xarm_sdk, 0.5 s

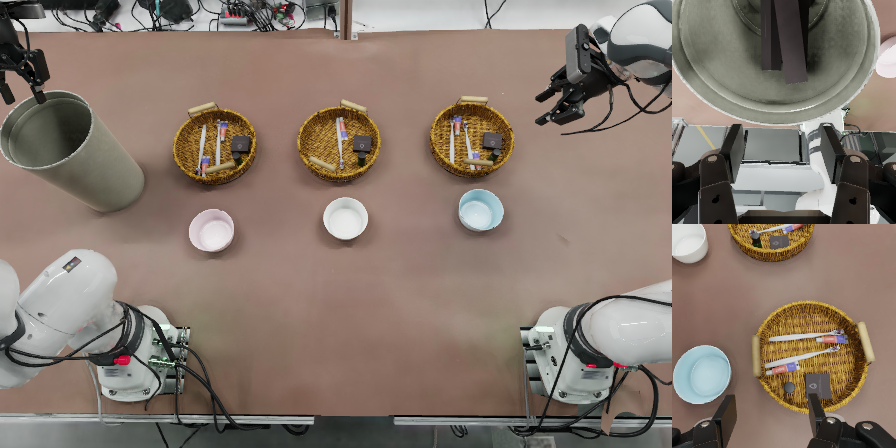R 484 -439 271, 6 41 -91, 99 -16 0, 60. L 436 676 375, -51 0 -86, 3 -100 -2, 60. Camera -93 26 1054, 35 1 -94, 0 -100 -1
right.set_servo_cartesian([484.1, -439.5, 271.4, -179.7, -24.6, 80.7])
right.set_gripper_position(582)
left.set_servo_cartesian([435.6, 676.1, 375.0, -178.7, 30.6, 2.4])
left.set_gripper_position(578)

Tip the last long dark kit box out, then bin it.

right.set_servo_cartesian([484.0, -439.5, 271.4, -179.7, -24.6, 80.7])
right.set_gripper_position(586)
left.set_servo_cartesian([488.3, 556.0, 456.9, -180.0, 9.3, 1.2])
left.set_gripper_position(583)
